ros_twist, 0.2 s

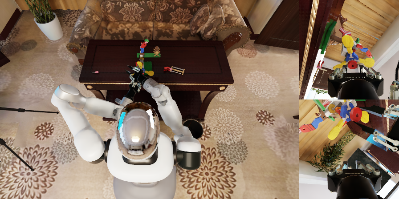R 535 125 224, 68 72 -11, -59 46 -66, 26. L 557 42 118, 89 -40 23, -3 46 89, 33. Camera -162 -37 1054, 49 1 -87, 3 -100 1

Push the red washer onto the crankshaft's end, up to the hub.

right_twist: {linear: {x: 0.000, y: 0.000, z: 0.000}, angular: {x: 0.00, y: 0.00, z: 0.00}}
right_gripper: {position: 0.026}
left_twist: {linear: {x: 0.008, y: -0.001, z: 0.002}, angular: {x: 0.01, y: -0.01, z: -0.01}}
left_gripper: {position: 0.000}
